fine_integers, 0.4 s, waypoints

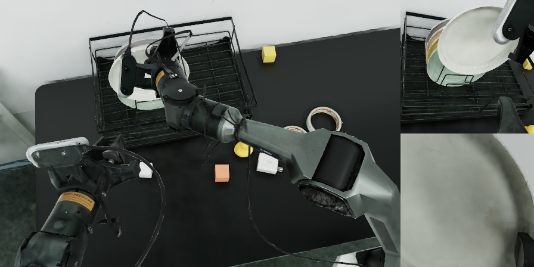R 511 57 301, 89 7 -44, 44 -29 85, 4. L 293 171 352, 82 -36 -45, -23 -92 32, 27. Camera 21 78 934, 40 -9 -91, -23 -97 0
51083,5718,30085,17910,13855,11770,403,29308,17107,35174,23831,-652,13558,2726

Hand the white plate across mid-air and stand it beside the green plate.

51803,6318,30609,17144,13737,12107,0,29289,17135,35209,23834,-607,13525,2832
